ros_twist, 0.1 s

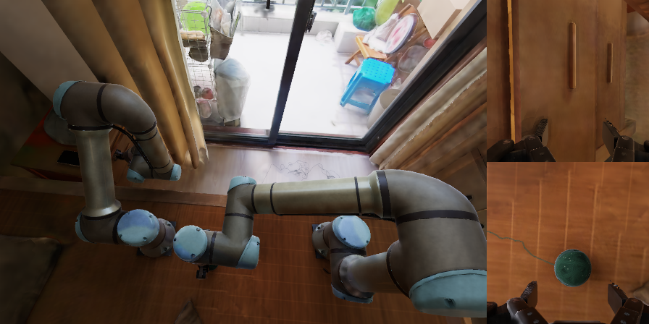R -81 129 504, 0 0 -100, -100 0 0, 81. L 405 651 259, 12 70 -71, -11 -70 -71, 64. Camera -163 21 1349, 47 -1 -88, 1 -100 2

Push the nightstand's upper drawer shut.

right_twist: {linear: {x: 0.000, y: 0.000, z: 0.000}, angular: {x: 0.00, y: 0.00, z: 0.00}}
right_gripper: {position: 0.080}
left_twist: {linear: {x: 0.002, y: 0.006, z: 0.000}, angular: {x: 0.00, y: 0.00, z: 0.00}}
left_gripper: {position: 0.064}
